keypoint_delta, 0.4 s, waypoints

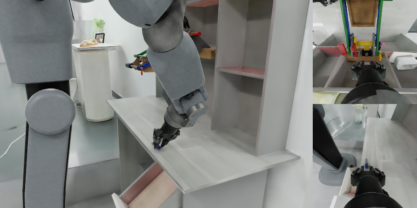R 6 397 794, -28 78 56, 89 -1 45, 26. L 135 -36 1121, 59 77 25, -40 0 92, 27. Camera 410, 0 28 96, 100 0 0

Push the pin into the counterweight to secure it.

R499503501523501511477501488 L500500500502500496498500504
